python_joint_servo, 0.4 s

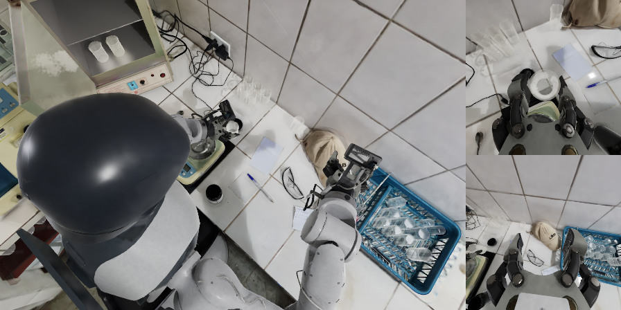R joints -54 -27 94 -126 -23 22 67, 488 -309 378, 91 19 -38, 21 -98 0, 83. L joints 85 -95 -71 -129 90 -9 -71, 433 64 136, 74 -34 -57, -42 -91 0, 49. Camera 123 -211 1016, 24 22 -94, 67 -74 0
right.servo_j([-0.937, -0.470, 1.634, -2.206, -0.396, 0.382, 1.168])
right.gripper.move(0.083)
left.servo_j([1.483, -1.660, -1.244, -2.243, 1.571, -0.157, -1.233])
left.gripper.move(0.049)

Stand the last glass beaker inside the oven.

right.gripper.move(0.082)
left.servo_j([1.478, -1.682, -1.303, -2.323, 1.672, -0.058, -1.273])
left.gripper.move(0.005)
